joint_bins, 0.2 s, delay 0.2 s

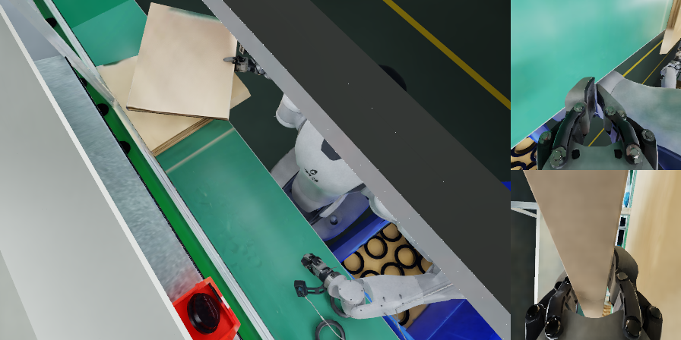R joints -160 -84 159 -95 74 -28 37, 3 -715 150, 76 -62 19, 15 -12 -98, 28. L joints 14 -3 -1 -117 -43 1 -60, 312 220 135, 3 -72 -70, -16 -69 71, 0. Camera 462 89 1239, -19 -24 -95, -78 63 0

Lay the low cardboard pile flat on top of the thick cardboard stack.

130 136 131 145 133 128 133 0 128 128 128 128 128 128 128 0
